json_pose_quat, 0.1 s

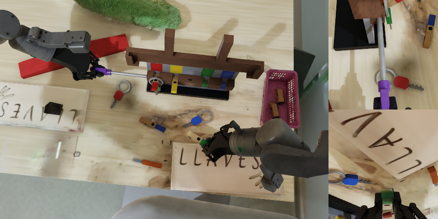R 267 -34 88, 7 40 -91, -89 44 13, 13. L 413 275 93, 3 -71 -70, -100 -5 0, 10. Camera 130 53 841, 27 5 -96, 17 -99 0
{"right": {"position": [0.267, -0.034, 0.088], "rotation": [0.136, -0.503, 0.839, 0.156], "gripper": 0.013}, "left": {"position": [0.413, 0.275, 0.093], "rotation": [0.266, 0.669, -0.636, 0.278], "gripper": 0.010}}

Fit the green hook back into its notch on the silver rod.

{"right": {"position": [0.278, -0.027, 0.100], "rotation": [0.112, -0.443, 0.879, 0.133], "gripper": 0.000}, "left": {"rotation": [0.266, 0.669, -0.636, 0.277], "gripper": 0.000}}
